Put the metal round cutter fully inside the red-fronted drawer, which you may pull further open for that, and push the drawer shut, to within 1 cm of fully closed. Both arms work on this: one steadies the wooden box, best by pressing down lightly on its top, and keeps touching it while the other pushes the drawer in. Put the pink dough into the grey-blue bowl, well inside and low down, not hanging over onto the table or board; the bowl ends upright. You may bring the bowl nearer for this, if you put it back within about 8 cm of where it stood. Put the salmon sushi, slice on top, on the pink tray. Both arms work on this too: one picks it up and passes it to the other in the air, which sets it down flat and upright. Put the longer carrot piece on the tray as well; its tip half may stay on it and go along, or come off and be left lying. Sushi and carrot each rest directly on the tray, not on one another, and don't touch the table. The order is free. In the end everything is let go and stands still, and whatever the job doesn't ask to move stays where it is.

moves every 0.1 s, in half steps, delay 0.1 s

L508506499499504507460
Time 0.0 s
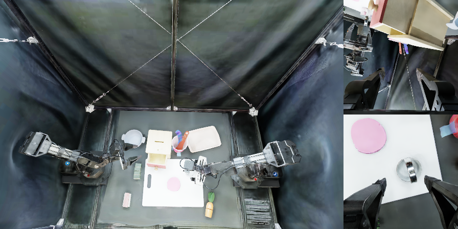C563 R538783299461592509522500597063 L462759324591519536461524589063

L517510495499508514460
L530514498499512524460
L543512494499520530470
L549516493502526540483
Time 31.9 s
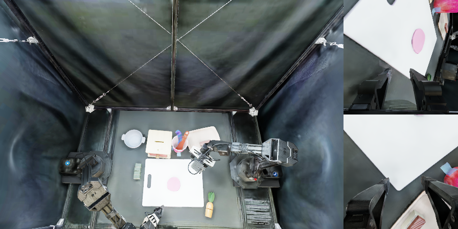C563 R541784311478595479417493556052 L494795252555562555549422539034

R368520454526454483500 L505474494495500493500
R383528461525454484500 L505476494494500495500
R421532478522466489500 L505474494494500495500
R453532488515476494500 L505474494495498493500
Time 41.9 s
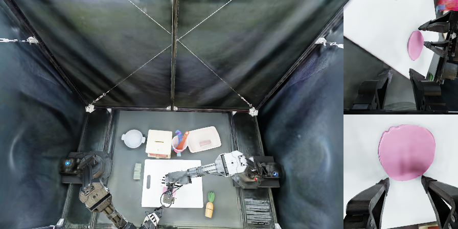C563 R506802285498600495402499519052 L495800253558561554547421539033

R497500495
R497500495
R499500494
R498500496
R499500494
R499500494
R498500496
R498500493
R499500494
R499500494
R499500494
R498500496
R498500493
R497500495
R499500494
R498498493501490498500 L498506499
R493498492501482496500 L498514499
R487498477500484497500 L498514499
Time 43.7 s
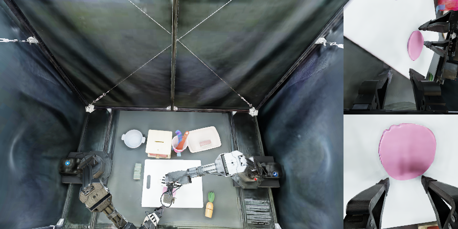C563 R506802286499600496401500516052 L495800253558561554547421539033

R483498464500490500500 L498512499
R479498450 L500512500
R479498437499496502500 L500512500
R478498429488498503500 L498512499
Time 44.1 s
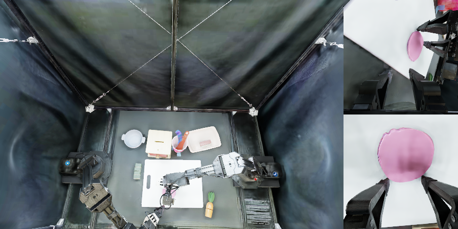C563 R504802283501600496401502512052 L495800253558561555546421539032

R477498423475496506500 L500512500
R479498427471498505500 L498512499
R478496431472498506500 L498510499
R480494438475498506500 L500510500
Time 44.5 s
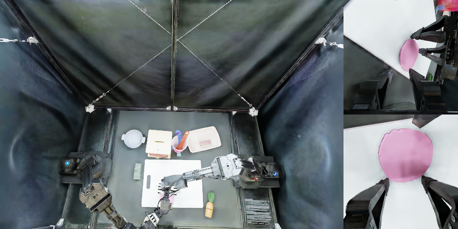C563 R501802274500599484401502512053 L495800253558561555546421539032

R479494443478498505500 L498512499
R483492448478498505500 L498512499
R481490449479500507500 L498510499
R483490451481500505500 L498510499
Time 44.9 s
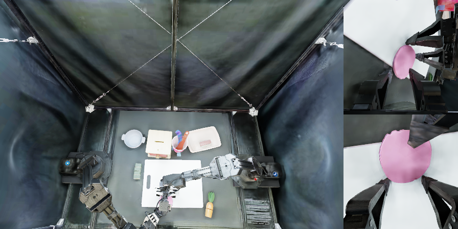C563 R500802269499596473401502511053 L495800252558561554546421539032

R483492448485500506500 L500510500
R486492450488498506500 L500512503
R490492461493498505500 L502512504
R493492467496496505500 L502512504
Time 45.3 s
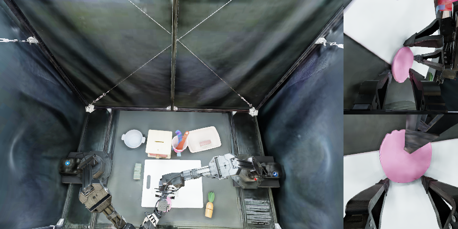C563 R498802266498594467401502512053 L494800252558561554546421539032

R492490468496496505500 L502512504
R495492468 L502512504
R494492469498496503500 L502510504
R494492469 L502512504
R494490469 L502512504
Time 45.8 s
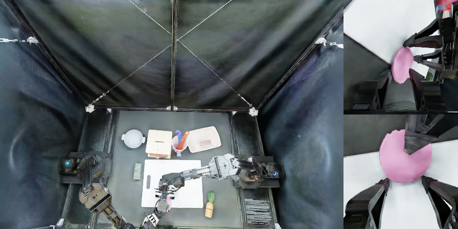C563 R498802266498594466401502512053 L494800252558561554546421539032

R494490469496496505500 L502512504
R494490469498496506500 L502512504
R494492469 L502512504
R495492471 L502512504
R495490471 L502512504
R495492471 L502512504
R498478486 L502506504
R502466501 L502500504
R512450514496498505500 L505496504502500501467
R518438529495500503500 L509490502499500502467
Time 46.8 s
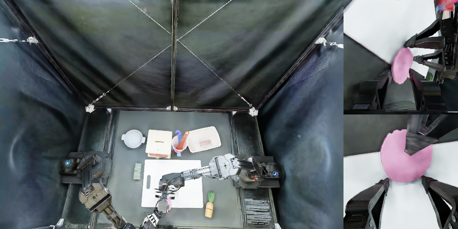C563 R499801266498594466401502511053 L494800252557561554547421540025

R546424532491506505509 L514476501500500497482
R574416528485508506509 L516472502500500497485
R603422492484508508505 L516462500500500497485
R618438461484510508500 L516456500498500496486
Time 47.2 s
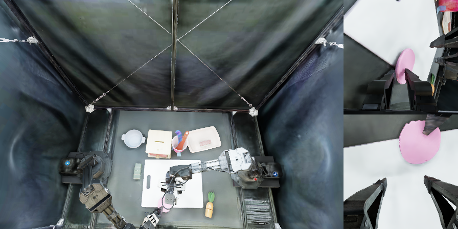C563 R509790272496592461401502514061 L494800252556562555548421539014

R630456442483508505500 L516446500
R638468436483506505500 L516440500497500495490
R641484441483506505500 L514418501497500495488
R641498448483508505500 L512400502497500495490
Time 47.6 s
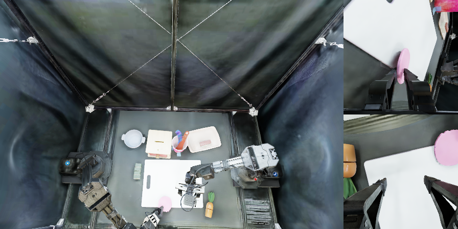C563 R535782264490587452402500520061 L494795253555562556550422538009

R630510455485508503500 L507388523492496494492
R621516461486508502500 L503384548492494494493
R592516468489506501500 L498386593490488497494
R567514477492504501500 L490394625490482500494
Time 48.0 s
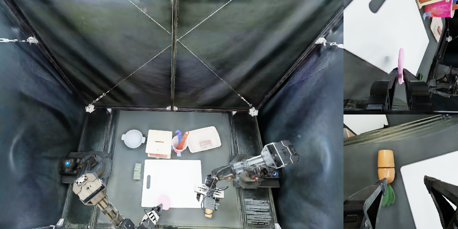C563 R554784258486583447403499524061 L493782257553564555549424542007

R541510484 L485398641488478498494
R529508490 L481404643490480500494
R517506491 L472412641490480500494
R509506492 L465422643489480501494
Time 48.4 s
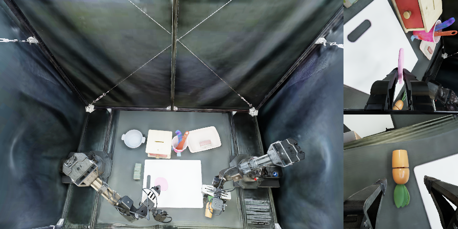C563 R561785257484582445404499526061 L490768280544570557545428553006

R506506492 L454440648489480501494
R503506492 L449450648490480500494
R505506494 L438466645492480501494
R505506494 L432478643492480504494
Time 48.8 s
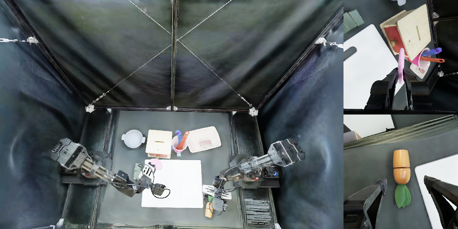C563 R562785257484582445404499526061 L481759305534575557539434564006

R505506494 L426490641492480504494
R505506494 L421500639492480504494
R505506494 L412518630492480504494
R503506492 L407528623493480502494
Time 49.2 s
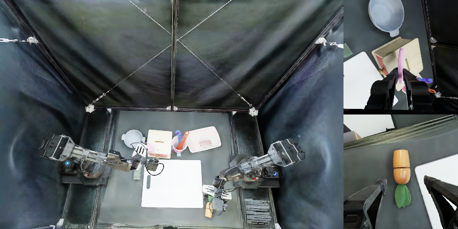C563 R562785257484582445404499526061 L468759330524580555533440573006

R503506492 L408538606493482502494
R503506492 L411544593492482504494
R505506494 L431538568495488503494
R506506492 L449530551498492503494
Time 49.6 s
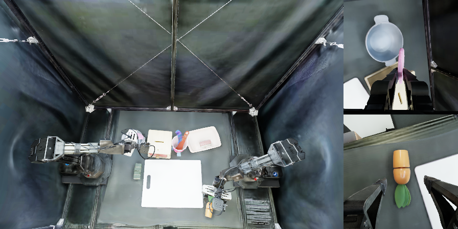C563 R561785257484582445404499527061 L452766348515584552524446581006

R506506492 L471518530
R505506494 L481510521502498501494
R505506494 L490504513
R505506494 L495500509
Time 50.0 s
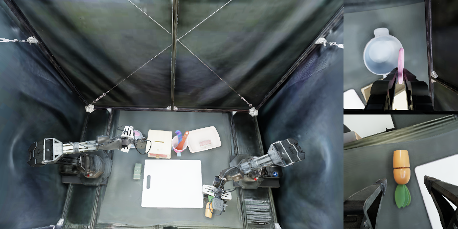C563 R561785257484582445404499526061 L446770352512585551521448583006

R505506494 L499498507
R503506492 L499496507
R504506495 L499496507
R502504497 L499496507
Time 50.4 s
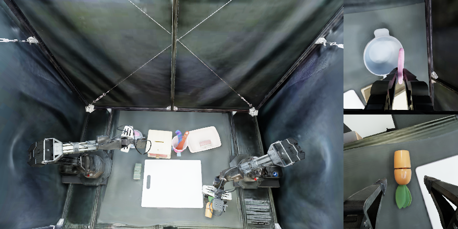C563 R562785256484582445403499526061 L446770352512585551521448583006

R501504498 L499496507
L499496507
L499496507
L499498504
R501504498
